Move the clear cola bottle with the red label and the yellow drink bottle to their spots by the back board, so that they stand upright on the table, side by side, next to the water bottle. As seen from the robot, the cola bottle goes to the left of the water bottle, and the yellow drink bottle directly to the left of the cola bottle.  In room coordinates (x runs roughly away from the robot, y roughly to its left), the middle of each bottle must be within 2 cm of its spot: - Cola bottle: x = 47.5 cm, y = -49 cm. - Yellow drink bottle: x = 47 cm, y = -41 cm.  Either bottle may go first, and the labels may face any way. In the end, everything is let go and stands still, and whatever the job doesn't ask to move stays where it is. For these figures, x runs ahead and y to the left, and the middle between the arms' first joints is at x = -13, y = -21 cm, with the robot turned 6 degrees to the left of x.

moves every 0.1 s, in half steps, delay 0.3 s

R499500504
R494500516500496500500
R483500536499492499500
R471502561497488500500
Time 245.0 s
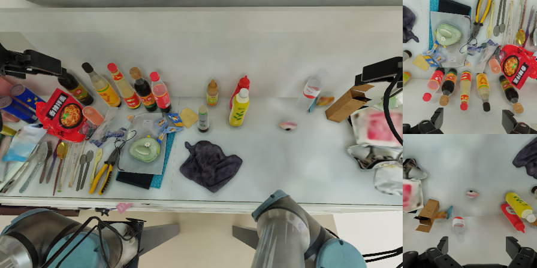C565 R595579317498589546400496504087 L412576323500588547400500501087

R451504588496482499500
R429510614496478499500
R399516638496474496500
R363526659496470496500
R324538675497468494500
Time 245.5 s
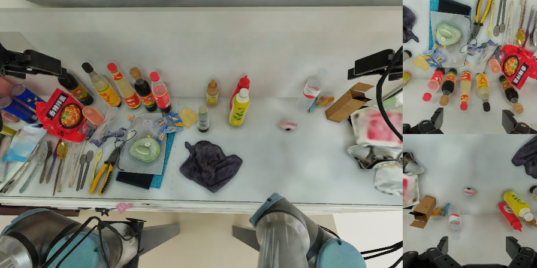C565 R591579325496589544400496499087 L412576323500588547400500501087

R351532637498474496500
R317544638500472497500
R280554634500472497500
R316546605501478499500
R272560605501474499500
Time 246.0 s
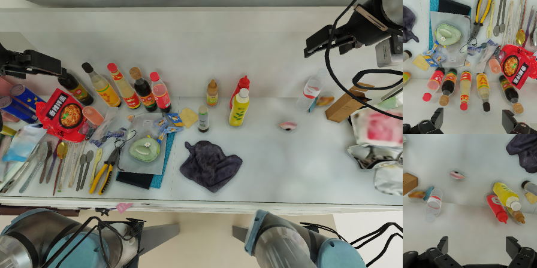C565 R567584349491590542402498482087 L412576323500588547400500501087

R232572592503472497500
R278560569503478497500
R237574557504476498500
R303556536503484500500
R263570523503480500500
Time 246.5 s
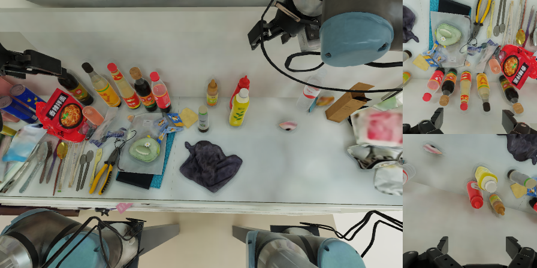C565 R533593365486590541405499469087 L412576323500588547400500501087

R233580506504478501500
R281566501504482501500
R260576482504482501500
R262578468504482501500
R265578456504482501500
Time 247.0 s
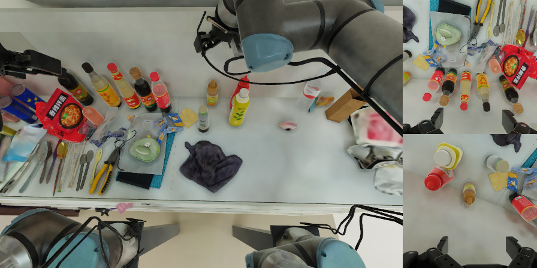C565 R502602368482590541408500460087 L412576323500588547400500501087

R287572453504484501500
R336558457504488501500
R390538469501492501500
R436524481
R466512490
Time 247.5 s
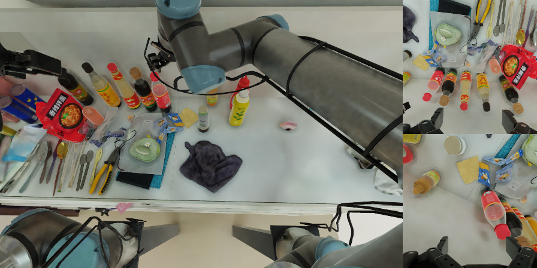C565 R468613363478589541412500452087 L412576323500588547400500501087

R484506496
R493504499
R497502500
hold
hold
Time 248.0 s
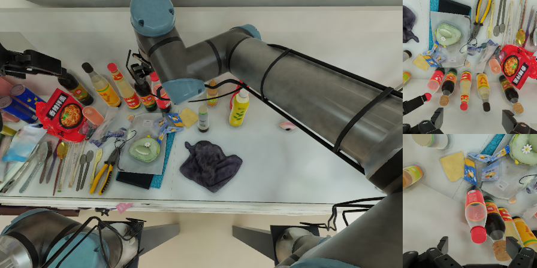C565 R461616361477588541413500451087 L412576323500588547400500501087

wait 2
R490520510
R471560531
R462582538
R466572534
R475554524
R486530512
R495516506
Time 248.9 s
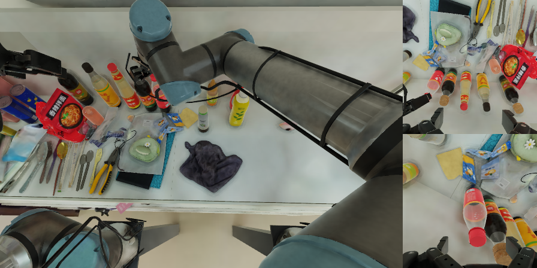C565 R457623364477588541413500451087 L412576323500588547400500501087

R497508503
hold
hold
hold
hold
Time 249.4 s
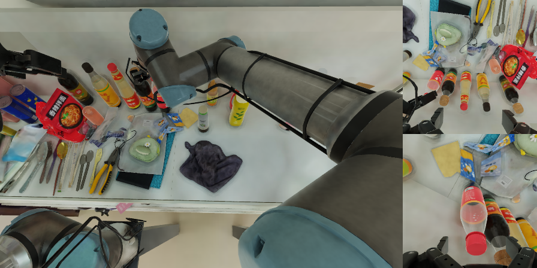C565 R456627366477588541413500451087 L412576323500588547400500501087

hold
R500498500500500500460
R500498500503500500460
R500498500503500500460
hold
R501500499500500500460
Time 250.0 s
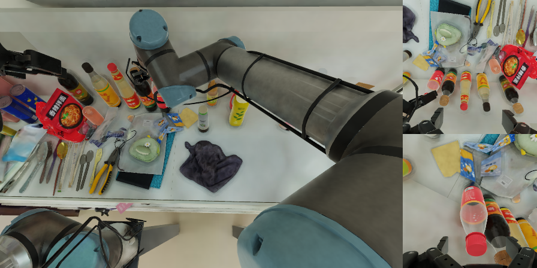C565 R456627366477588541413500451083 L412576323500588547400500501087

R501498499500500500460
R501498499500500500460
R501498499500500500460
R501500499500500500460
R500500500500500500469
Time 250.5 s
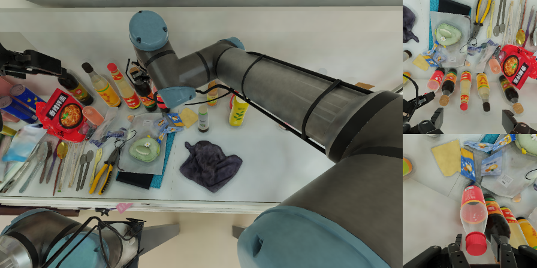C565 R456626366477588541413500451043 L412576323500588547400500501087

R500480500500500500470
R500462500500500500471
R510426501500502500471
R520394499
R555380497500510500490
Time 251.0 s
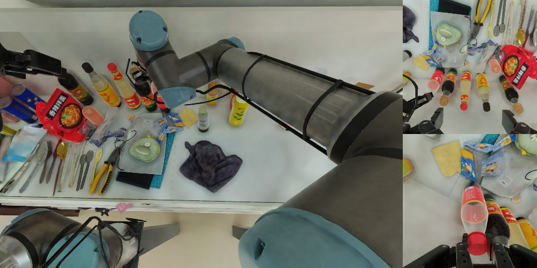C565 R456626365477588541413500451030 L412576323500588547400500501087

R588374494500514500490
R616376490500520500490
R635380486500524500490
R607410487500520500490
R614416486500520500490
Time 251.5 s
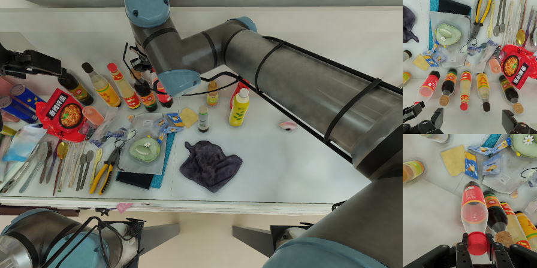C565 R463610365479588542411500454030 L412576323500588547400500501087

R620416483500522500490
R632408481500524500490
R644402478500526500490
R649398475500526500490
R615422479500520500490
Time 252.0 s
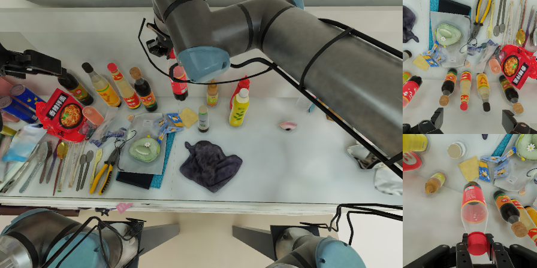C565 R483594362484588544406500465030 L412576323500588547400500501087

R617420477500520500490
R621418476500520500490
R632410472500524500490
R643402469501526501490
R647394468501526501490
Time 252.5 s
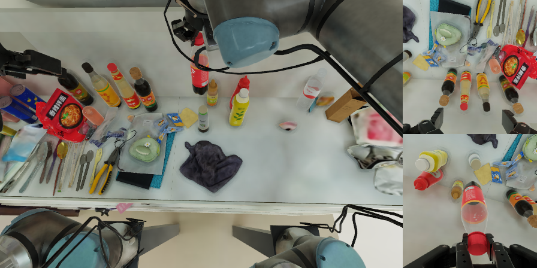C565 R500582359489588546403500475030 L412576323500588547400500501087

R614418475501520501490
R615416473500520500490
R616414472500520500490
R622410469500522500490
R625408468500522500490
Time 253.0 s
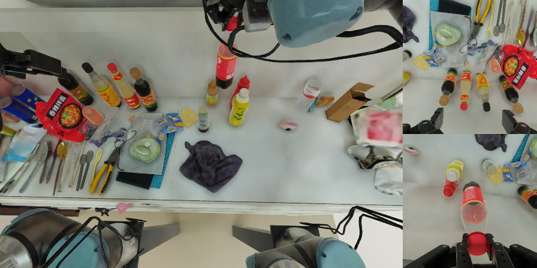C565 R520569355494588547401500487030 L412576323500588547400500501087

R606420471500520500490
R590432474500516500490
R560454482500512500490
R538470489501508501490
R521482495
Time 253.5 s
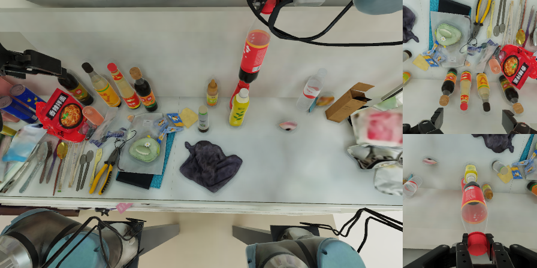C565 R537556350499588547400500498030 L412576323500588547400500501087

R510490498
R504494501
R501496501
hold
hold
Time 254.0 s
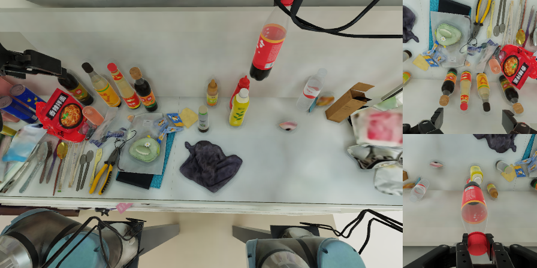C565 R542553349500588547400500501030 L412576323500588547400500501087

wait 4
R506512508
R525544532
R553594560499498499490
R591652587
R627706604496498499490
R611676584
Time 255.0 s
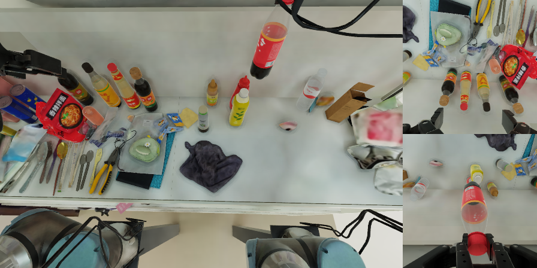C565 R544555351500588548400500501030 L412576323500588547400500501087

R635706578
R652728562
R625686545
R638706527
R640710507
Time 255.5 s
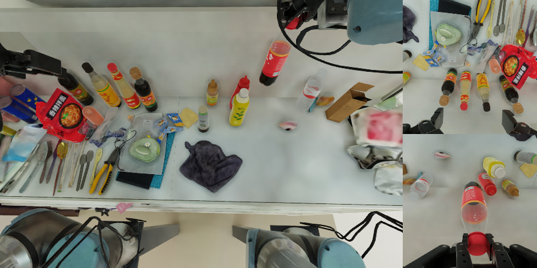C565 R561582365500588547400500501030 L412576323500588547400500501087

R612668500
R610666487500502500490
R595646479
R576620477
R553586481
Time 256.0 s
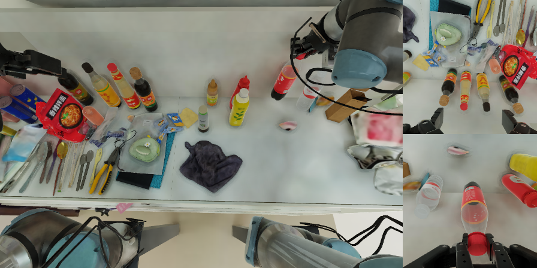C565 R581611368501588547400500501030 L412576323500588547400500501087

R531554488
R515530492
R507516495
R503510497
R501506499
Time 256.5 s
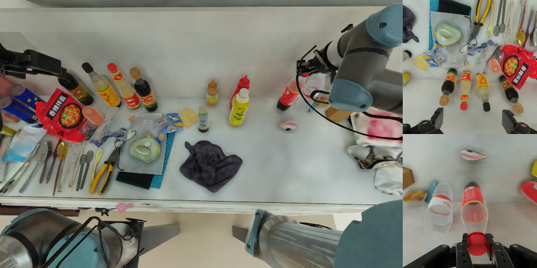C565 R590624366501588547400500502030 L412576323500588547400500501087

R500506497
hold
hold
hold
hold
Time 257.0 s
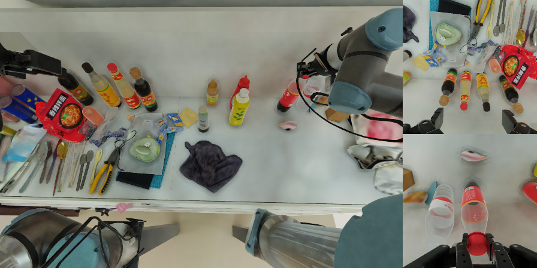C565 R590626365501588547400500502030 L412576323500588547400500501087

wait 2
R501500501503498500490
R501502501
R501504501503498500514
R501504501503500500514
R500502500501500501514
R500502500500500500514
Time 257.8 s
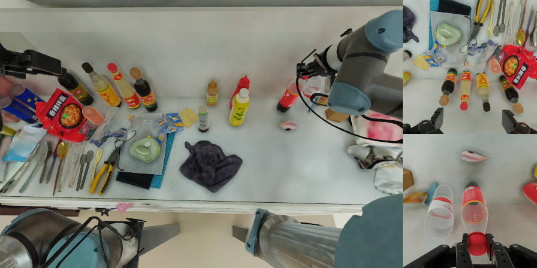C565 R590626365501588547400500501030 L412576323500588547400500501087

R500490494500500500514
R501478487
R501458476500500500514
R500438467500500500514
R500434467500500500514
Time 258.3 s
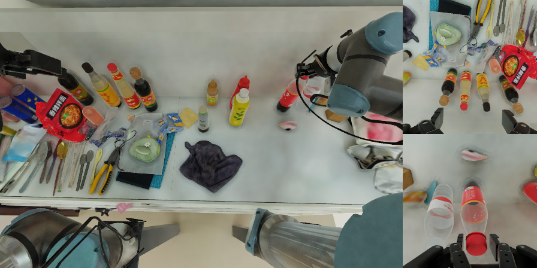C565 R590626365500588548400500501044 L412576323500588547400500501087

R500434467500500500514
R501452476500500500507
R501466484
R501480490
R501488496
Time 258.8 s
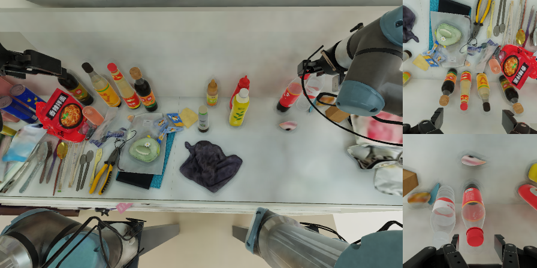C565 R590617360500588547400500501057 L412576323500588547400500501087

R500492497
R500496500
hold
hold
hold
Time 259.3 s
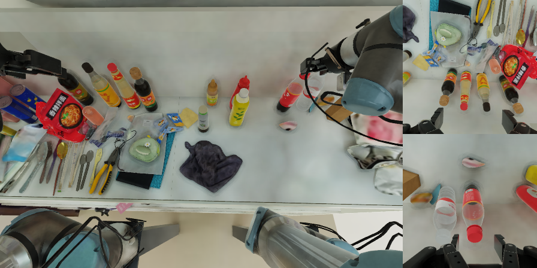C565 R590616359500588547400500501057 L412576323500588547400500501087

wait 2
R483502498
R440508494
R379514486497500500500
R315522470
R265526451
R303520454
R292520438
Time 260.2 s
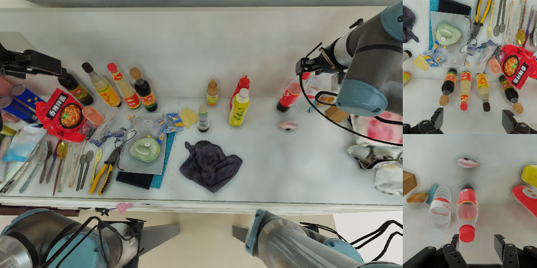C565 R578616358500588547400500501057 L412576323500588547400500501087

R298518427
R306516421
R340514428
R389510446
R434506466
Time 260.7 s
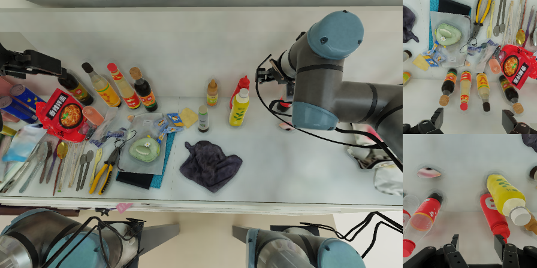C565 R549619351500589546400500501057 L412576323500588547400500501087

R465504481
R484504491
R493502496
R497502497
hold
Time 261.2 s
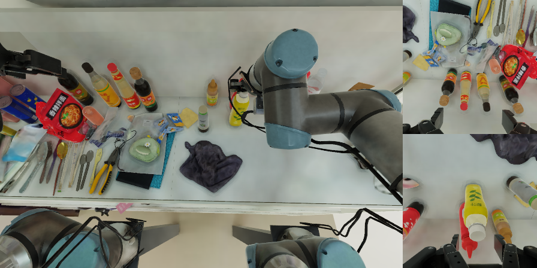C565 R536620344500588547400500501057 L412576323500588547400500501087

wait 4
R500520511
R498556531
R499576540
R497568535
R498550526
R498530514
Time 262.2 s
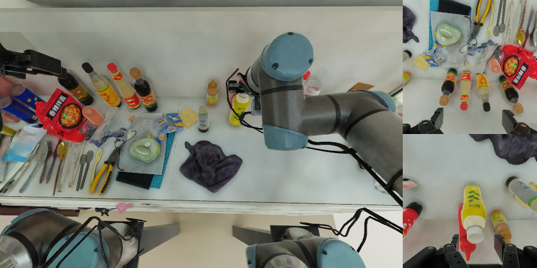C565 R535623346500588547400500501057 L412576323500588547400500501087

R499516507
R500508503
R500504500
hold
hold
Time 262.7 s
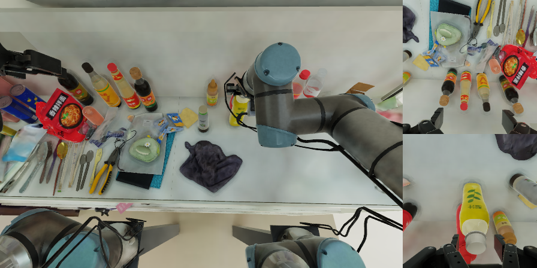C565 R535630349500588547400500501057 L412576323500588547400500501087

hold
hold
R500498500503502500460
R500496500503502500460
R500496500503502500460
hold
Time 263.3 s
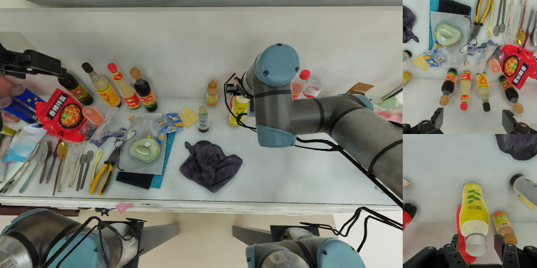C565 R535630349500589546400500501057 L412576323500588547400500501087

R500498500501500499460
R500500500500500500468
R500484500500500500469
R500466500500500500469
R504434498
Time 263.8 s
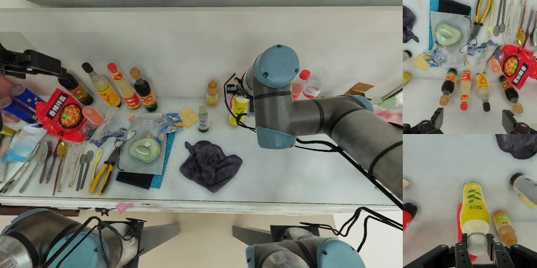C565 R535630349501588547400500502032 L412576323500588547400500501087

R510404498
R539388490
R569380482
R588390475
R599400472
